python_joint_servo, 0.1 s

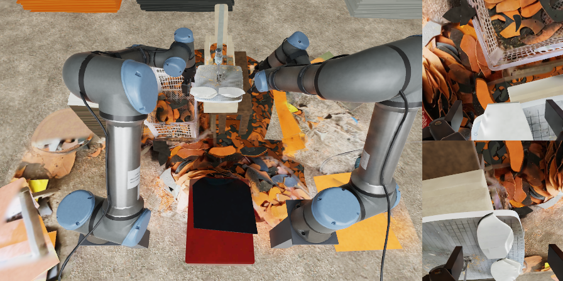R joints -71 -117 -107 -30 116 121, 604 -195 79, 8 49 -87, -99 17 0, 87. L joints -104 -129 -85 -57 91 -91, 639 89 20, 0 2 -100, 97 -24 -1, 87. Camera -171 -28 936, 49 1 -87, 0 -100 -2
right.servo_j([-1.246, -2.036, -1.874, -0.532, 2.020, 2.116])
right.gripper.move(0.087)
left.servo_j([-1.819, -2.252, -1.479, -0.989, 1.586, -1.590])
left.gripper.move(0.087)

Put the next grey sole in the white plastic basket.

left.servo_j([-1.748, -2.208, -1.487, -1.022, 1.586, -1.532])
